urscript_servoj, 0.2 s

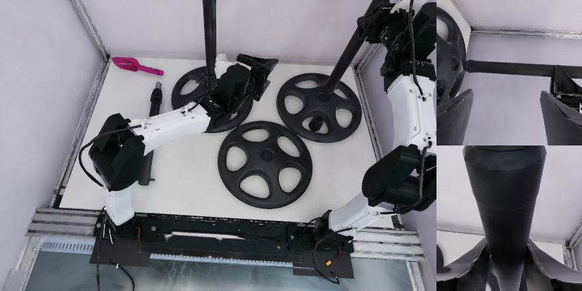R joints -14 97 95 0 -22 1, 529 -369 394, 99 14 -2, 14 -99 -1, 37. L joints -47 110 85 15 -19 -90, 427 -111 282, 88 -45 -15, 10 -12 99, 76. Camera -107 9 825, 46 2 -89, 6 -100 0
servoj([-0.2364, 1.6982, 1.6649, 0.0085, -0.3839, 0.0145]) # right
rq_move(150) # right
servoj([-0.8171, 1.9114, 1.4755, 0.2667, -0.3314, -1.5655]) # left
rq_move(37) # left

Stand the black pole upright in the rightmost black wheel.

servoj([-0.2400, 1.6746, 1.5570, 0.1110, -0.3878, 0.0111]) # right
rq_move(255) # right
rq_move(36) # left
